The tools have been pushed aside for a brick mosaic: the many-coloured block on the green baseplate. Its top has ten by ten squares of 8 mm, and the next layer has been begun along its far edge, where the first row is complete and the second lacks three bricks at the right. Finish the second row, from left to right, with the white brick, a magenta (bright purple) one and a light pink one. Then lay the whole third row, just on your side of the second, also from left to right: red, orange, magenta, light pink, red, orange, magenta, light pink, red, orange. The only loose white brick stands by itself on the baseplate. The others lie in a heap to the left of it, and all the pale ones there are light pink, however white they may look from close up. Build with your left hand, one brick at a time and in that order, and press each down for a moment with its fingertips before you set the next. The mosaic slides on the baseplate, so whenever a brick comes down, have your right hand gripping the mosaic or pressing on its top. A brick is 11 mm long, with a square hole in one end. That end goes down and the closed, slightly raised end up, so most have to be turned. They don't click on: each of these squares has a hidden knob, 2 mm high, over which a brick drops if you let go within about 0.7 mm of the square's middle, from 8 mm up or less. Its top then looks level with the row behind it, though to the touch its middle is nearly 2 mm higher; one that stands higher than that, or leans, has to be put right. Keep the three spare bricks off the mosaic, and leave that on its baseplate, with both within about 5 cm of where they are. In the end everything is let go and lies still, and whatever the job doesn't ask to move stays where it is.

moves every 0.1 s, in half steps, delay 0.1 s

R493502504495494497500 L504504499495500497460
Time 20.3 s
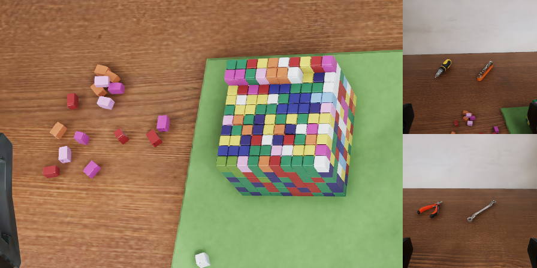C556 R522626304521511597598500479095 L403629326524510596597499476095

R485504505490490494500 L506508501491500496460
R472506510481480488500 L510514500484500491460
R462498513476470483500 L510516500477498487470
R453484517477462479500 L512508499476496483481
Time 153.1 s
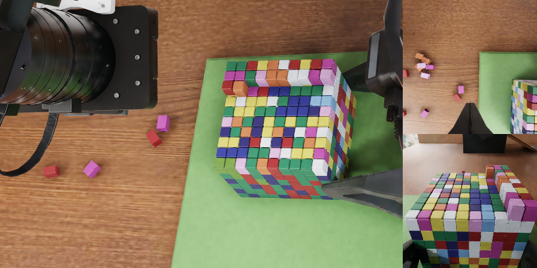C556 R457666335402514517517500598081 L427651345501593536599504488000

L503518514460500497500
L503520516460502497500
L503524516461502499500
L505526515461502499500
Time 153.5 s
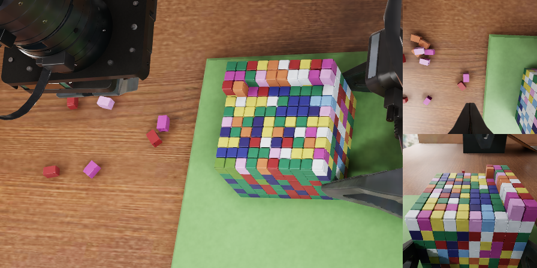C556 R457666335402514517517500598081 L424655346498600509599503489000

L505530513461500499500
L503532514460500497500
L503530514465500498500
L505524513475502497500
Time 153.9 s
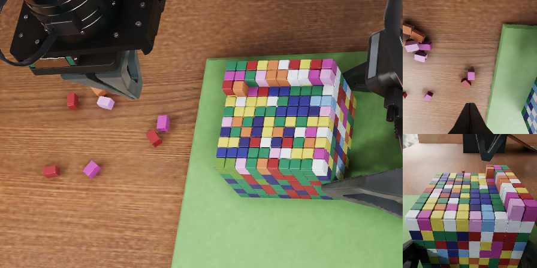C556 R457666335402514517517500598081 L422661347495598483599503490000

L507520513483502496500
L507516511487502497500
L504518509487500497500
L504514507491500498500
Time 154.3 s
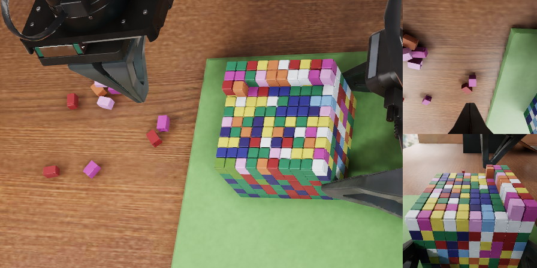C556 R457666335402514517517500598081 L422663347495596474599502489000

L506514507
L506514507
L506518507
L505516505
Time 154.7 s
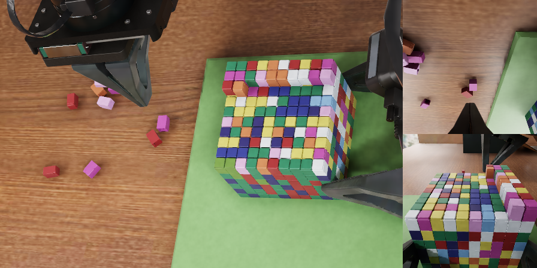C556 R457666335402514517517500598081 L422665347496595471599501489000

L503514503
L503512503
L502510502
L502510502
L502510502
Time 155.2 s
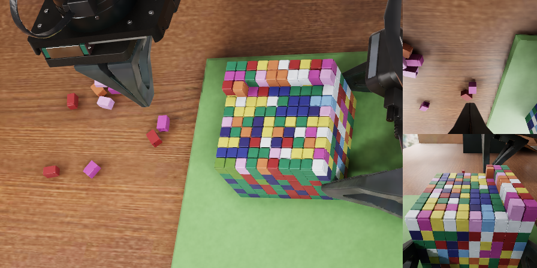C556 R457666335402514517517500598081 L422666348496596471599501489000

L502510500
L502508500
L500504498
hold
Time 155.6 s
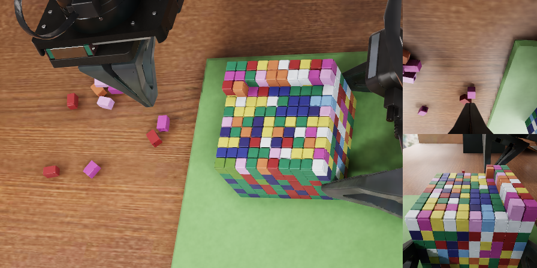C556 R457666335402514517517500598081 L423667348496596471599501489000

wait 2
L500506498498500500518
L502512498498500500518
L502514498496500501512
L501514496
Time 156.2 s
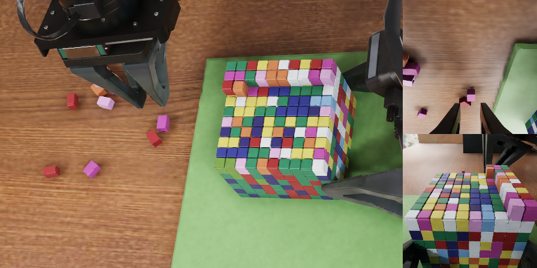C556 R457666335402514517517500598081 L423668348496596471599501489017

L502516498
L502516500
L502514500
L499514496
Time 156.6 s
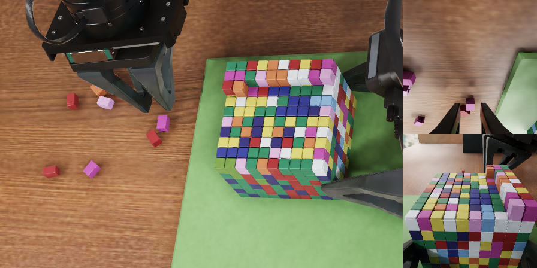C556 R457666335402514517517500598081 L423670349496595470599501489017

L499514496
L499512496
L499510496
L499506496
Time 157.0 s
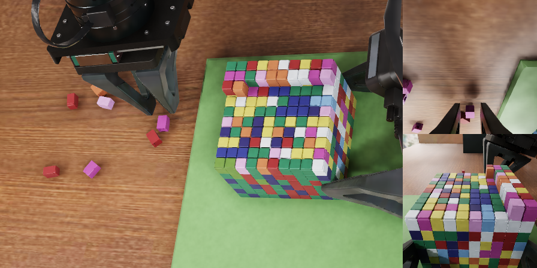C556 R457666335402514517517500598081 L423672349496595470599501489017

L499506496
L499504496
L499504496
L499504496
L499502496
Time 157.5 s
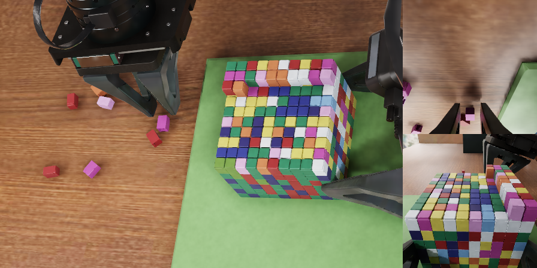C556 R457666335402514517517500598081 L423672349496595470599501489017

hold
hold
hold
hold
L500500500500500500488
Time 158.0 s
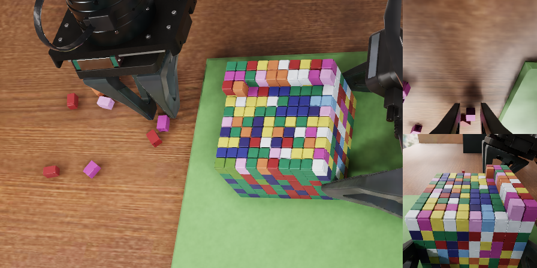C556 R457666335402514517517500598081 L423672348496595469599501489017

L500500498500500500488
hold
hold
hold
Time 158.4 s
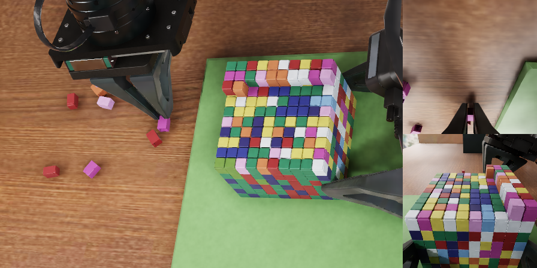C556 R457666335402514517517500598081 L423672348496595469599501489006

hold
L501462506508500498508
L505424513515500495500
L507410513521500493500
L511400512525500492500
L512418506532502495500
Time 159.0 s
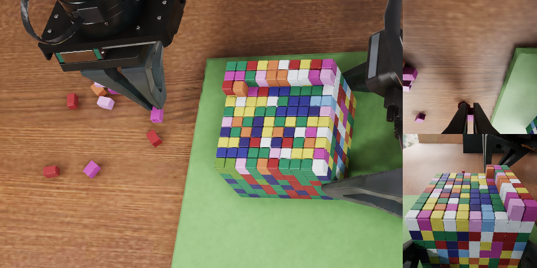C556 R457666335402514517517500598081 L423667349497596473599500489006

L509442496536502496500
L510458492541502499500
L508460490541500501500
L507458494543498501500
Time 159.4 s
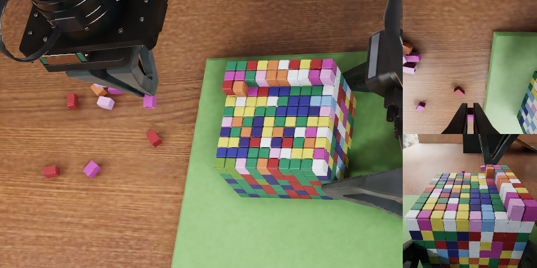C556 R457666335402514517517500598081 L425661347502600492599497486006

L503458495543496501500
L503452497547496500500
L506446499549496499500
L506444499551496499500
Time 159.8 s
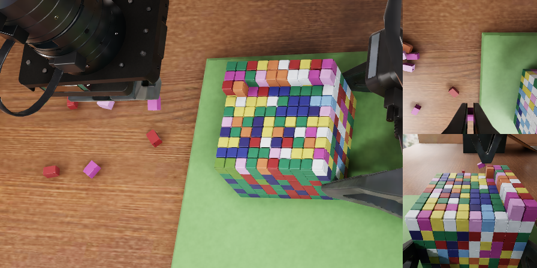C556 R457666335402514517517500598081 L426659345504599512599498485006

L506444499553494498500
L505450497551494499500
L505452497551494497500
L507456496551494497500
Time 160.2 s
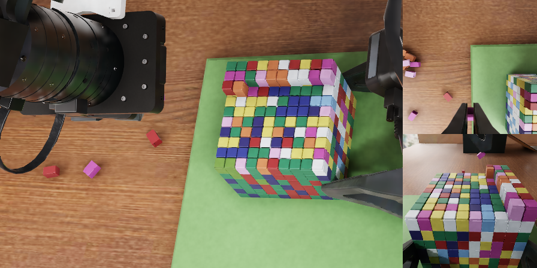C556 R457666335402514517517500598081 L430654344509591541598498482006

L507458494551492497500
L508460492550492495500
L508462490550492495500
L508466490550492495500
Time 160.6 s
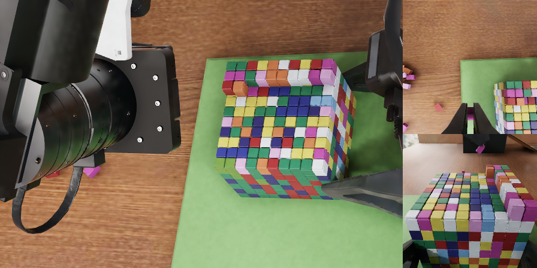C556 R457666335402514517517500598081 L433651342514577563598498480006

L510470488550490495500
L510474488550490495500
L509476486550490495500
L511478485548488495500
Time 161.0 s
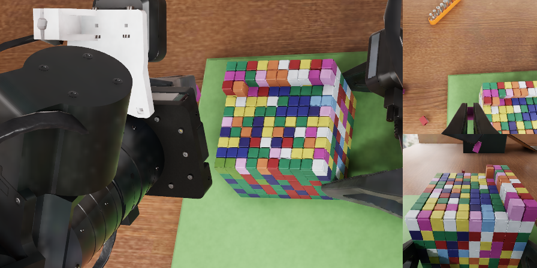C556 R457666335402514517517500598081 L439649339520555581598497479006

L511488485547488498500
L500498492530488506500
L495506495519488510500
L504496501516490507500
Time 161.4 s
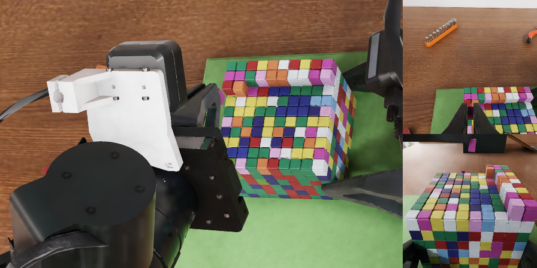C556 R457666335402514517517500598081 L441650337519539590598497480006

L515496501515494503500
L512500499511494504500
L508498500509494504500
L509496502507494503500
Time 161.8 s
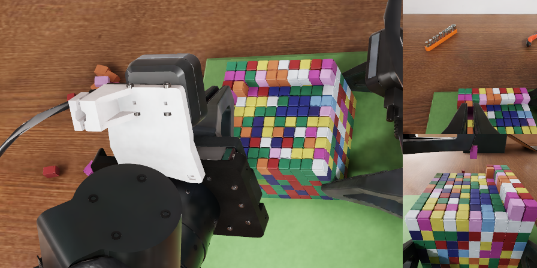C556 R457666335402514517517500598081 L444651336519534592598499481006

L511494504506496501500
L515492505506496499500
L515488505506496499500
L516484507508496498500
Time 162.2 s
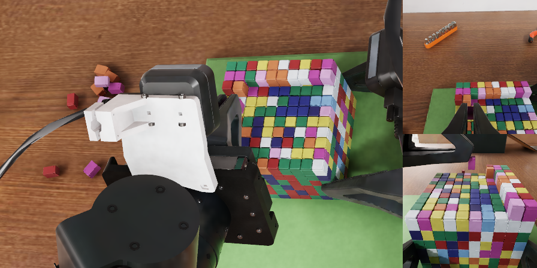C556 R457666335402514517517500598081 L444654336517535592598501481006

L514478509507496496500
L512478510507496496500
L514476509507498496500
L514476509507498496500
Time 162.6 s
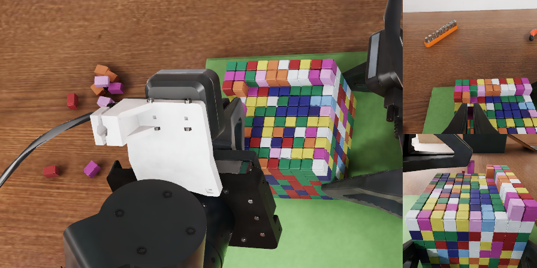C556 R457666335402514517517500598081 L445654336517534592598501481006

L512480508505498497500
L507486505
L502492502
L502496500
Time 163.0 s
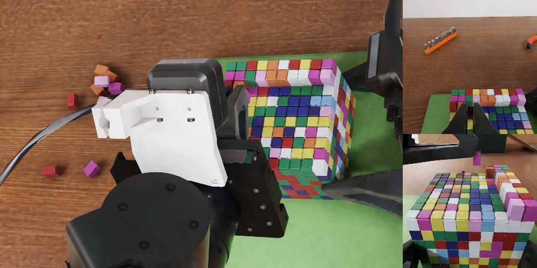C556 R457666335402514517517500598081 L446651337517531593598501482006

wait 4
L499504504
L497508507498498498500
L497510507
L498514509
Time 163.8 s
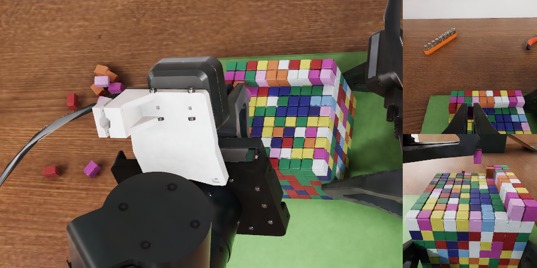C556 R457666335402514517517500598081 L446651337517531594598500482006

L498518509
L498516511
L498514511
L498510511
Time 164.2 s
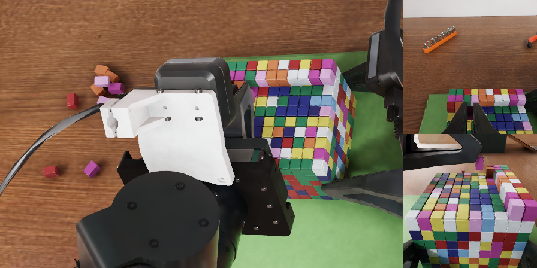C556 R457666335402514517517500598081 L447652338516531594599501483006

L498510509
L497508507
L497508507
L497508507
L497508505
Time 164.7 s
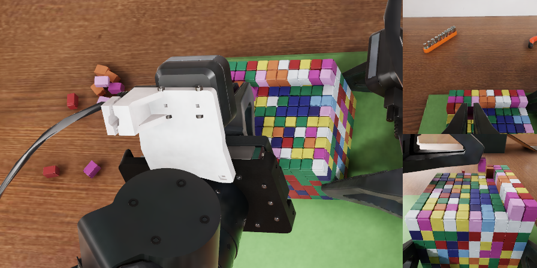C556 R457666335402514517517500598081 L446653338516531594599500483006

L498508502
L500504502
hold
hold
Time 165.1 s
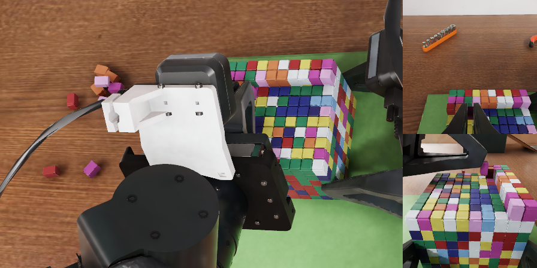C556 R457666335402514517517500598081 L446654339516532593598500483006

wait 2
L498502502
L499502504
L497504507
L500502508
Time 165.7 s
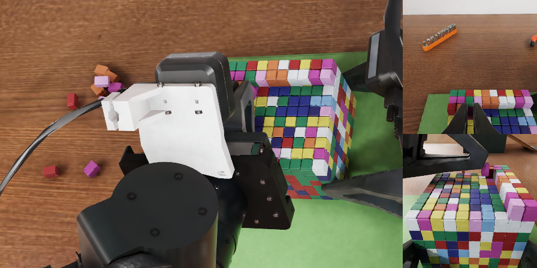C556 R457666335402514517517500598081 L446654339516532593599500483006

L502502508
L503500505
L503500505
L501498504
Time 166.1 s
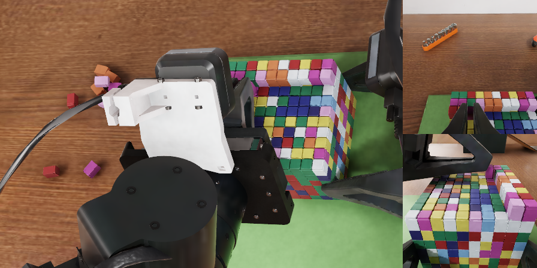C556 R457666335402514517517500598081 L446655340516532593599500483006

L501500504
hold
hold
hold
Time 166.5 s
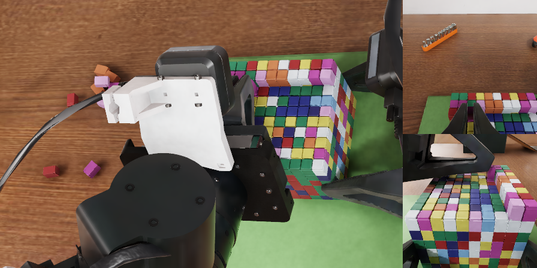C556 R457666335402514517517500598081 L446655341516532593599500483006

hold
hold
L500500500500500500526
L500500498500500500526
L500500498500500500514
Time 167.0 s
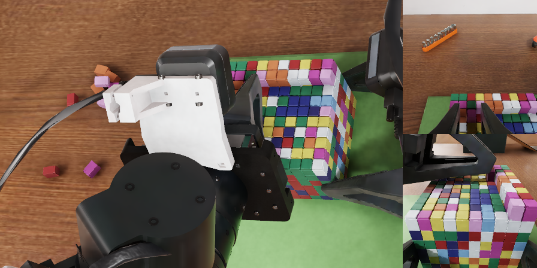C556 R457666335402514517517500598081 L446655341516532593598500483024

hold
hold
hold
L500498500500500500469
L500494500500500500469
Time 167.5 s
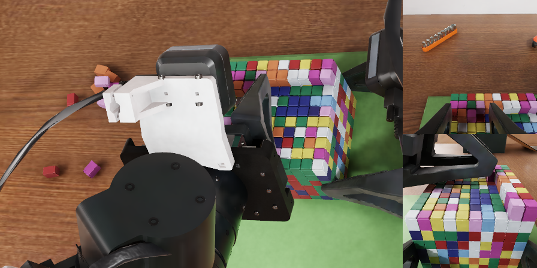C556 R457666335402514517517500598081 L446655341516532593598500483021

L500494502500500500490
L503494505
L506494509
L506494509
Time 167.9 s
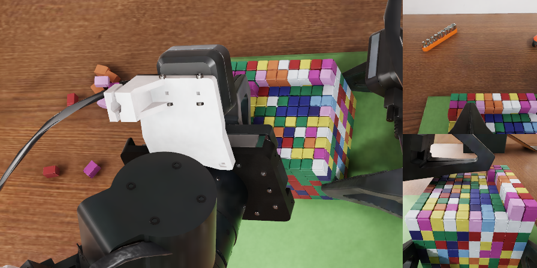C556 R457666335402514517517500598081 L446655341516532593598500483000

L503502505
L501510504
L498516500497500505500
L498518498495502505500
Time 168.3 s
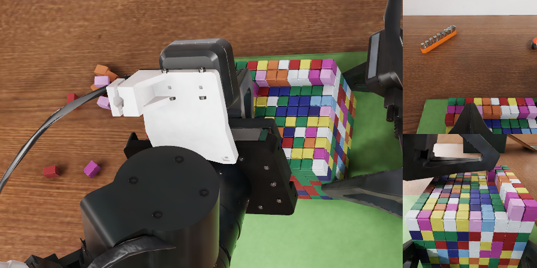C556 R457666335402514517517500598081 L447655342516532593599500483000

L498514498495502505500
L498514498497502505500
L498512498
L498514498
L498514498495500503500
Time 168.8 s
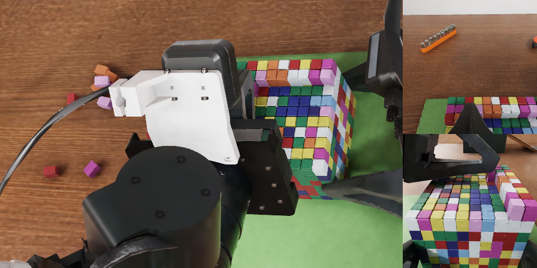C556 R457666335402514517517500598081 L447655342516532593598500483000

L498514498
L498512498
L495512497
L495510497
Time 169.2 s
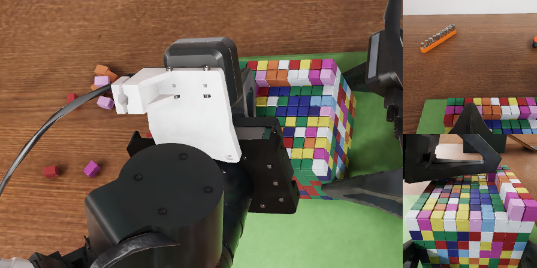C556 R457666335402514517517500598081 L447655342516533593599501483000

L500468498505500493500
L506424501511500485500
L502412500511500485500
L498406500511500483500
L493438504500506492500
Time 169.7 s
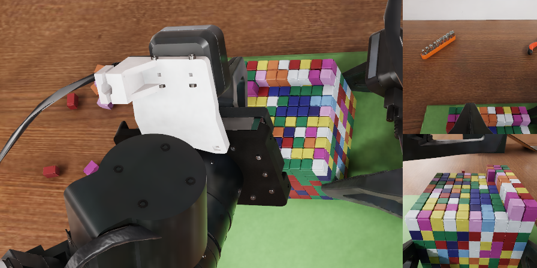C556 R457666335402514517517500598081 L447649342518531593598499482000

L487462507493512497500
L484476512486524501500
L484480512482534504500
L486484511479542505500
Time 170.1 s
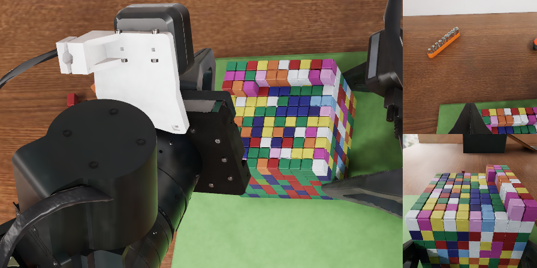C556 R457666335402514517517500598081 L441648343520541589598501478000

L494488508477548505500
L500478510479552505500
L505462513482556502500
L507452515486556503500
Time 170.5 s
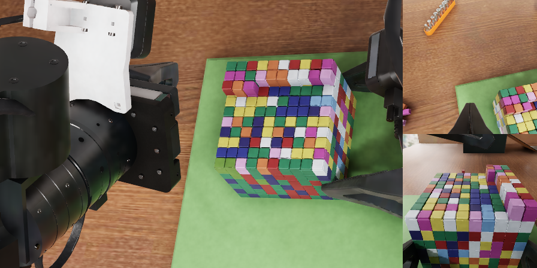C556 R457666335402514517517500598081 L432653345530563572592502460000

L506450517490556502500
L506452517493556506500
L500458518494556508500
L498468519492556512500
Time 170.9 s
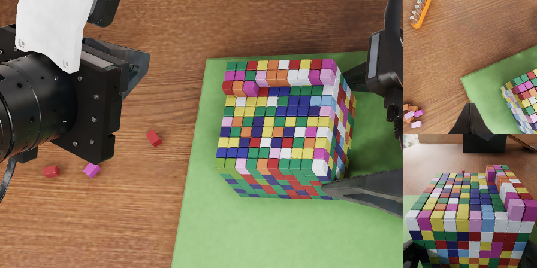C556 R457666335402514517517500598081 L428651346539574555582499443000

L494472520495556513500
L493474524499556515500
L490476527500554516500
L488482527502552518500
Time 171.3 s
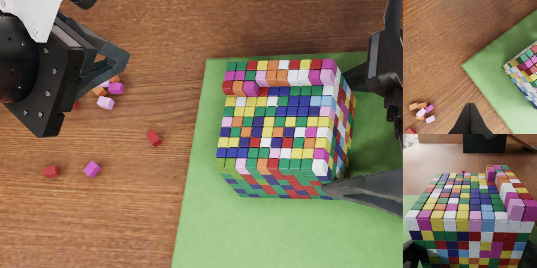C556 R457666335402514517517500598081 L423651348542584534567496426000

L486484528502552520500
L484490528503552522500
L482494529505550523500
L480500529506550525500
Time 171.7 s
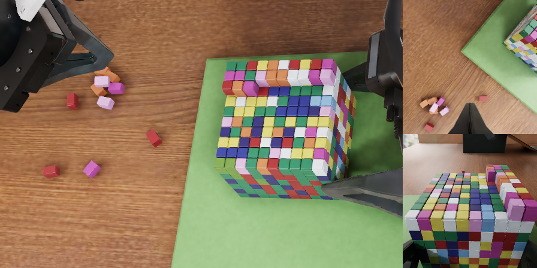C556 R457666335402514517517500598081 L419652349538591516548495413000

L476504528506548527500
L474510530508548529500
L476514528509548531500
L473518526507548533500
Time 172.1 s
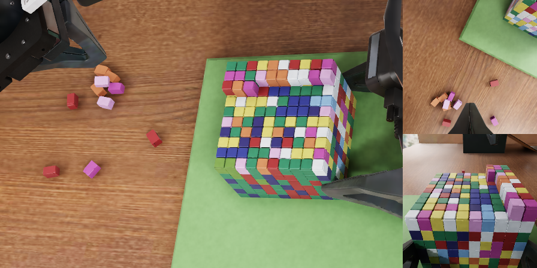C556 R457666335402514517517500598081 L415655352528596503525496403000

L475522526508548535500
L475524524510546535500
L478520521509544533500
L485512518508536527500
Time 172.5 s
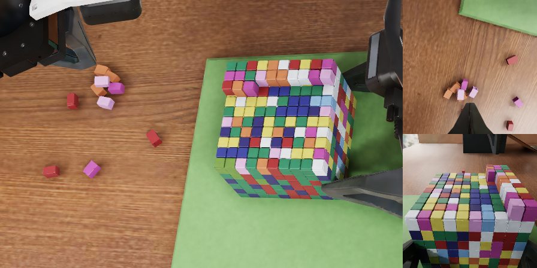C556 R457666335402514517517500598081 L410660354515599499508498400000

L490508519509530523500
L493506516508524519500
L495506513508522517500
L501502512507518513500
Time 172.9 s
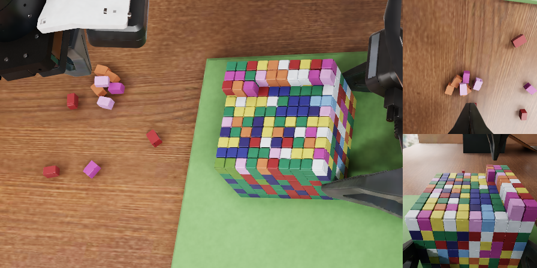C556 R457666335402514517517500598081 L408663355505600498495498400000

L503502514508514508500
L507506513508510506500
L507510513507508505500
L508508506505506505500
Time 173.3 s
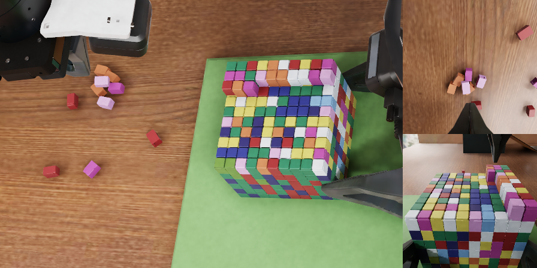C556 R457666335402514517517500598081 L407665356501600500490500400000

L507504503503506503500
L508502500503506503500
L508502500503506503500
L508502500503504503500
L508502500503504503500
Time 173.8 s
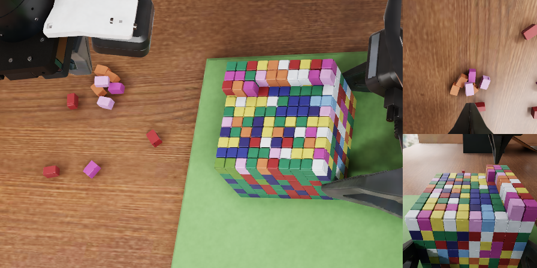C556 R457666335402514517517500598081 L407665357501600500489500401000

L506502499
hold
hold
hold
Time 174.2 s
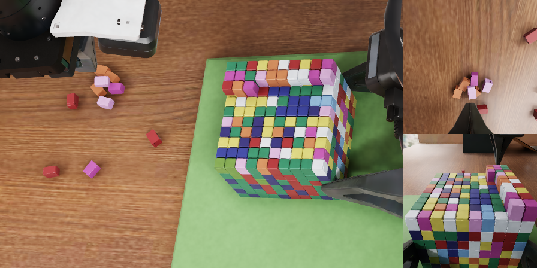C556 R457666335402514517517500598081 L408665357500600501488501401000

hold
hold
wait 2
L498504500500494500525
L496508501500488498525
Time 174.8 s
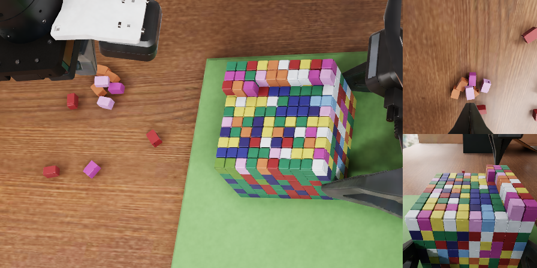C556 R457666335402514517517500598081 L408666357499600501488501401005

L496510501500486498515
L496510501500484498500
L498514500498486498500
L498518498498488498500
